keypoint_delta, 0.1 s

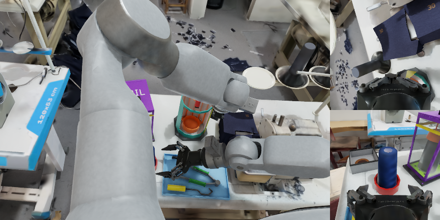R 42 801 411, -82 54 17, 20 0 98, 95. L 258 701 583, 20 84 50, -29 54 -79, 0. Camera 854, 6 78 63, 100 -8 0

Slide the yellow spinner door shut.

R497505500499500496501499505 L500500501499501499499501499
